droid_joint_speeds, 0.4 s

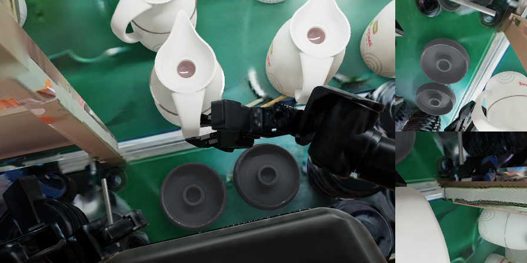R joints -14 -44 54 -108 -14 21 28, 345 -25 136, 20 77 -61, 98 -19 9, 22. L joints -25 86 -81 -154 128 -8 38, 178 121 241, 21 -51 -83, 31 -77 55, 69. Camera 149 9 938, 24 -5 -97, -20 -98 0

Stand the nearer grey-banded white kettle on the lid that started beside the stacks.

[0.00, -0.05, -0.03, -0.11, -0.05, 0.07, 0.00, 1.00, 0.00, 0.00, 0.00, 0.00, 0.00, 0.00, 0.00, 0.34]
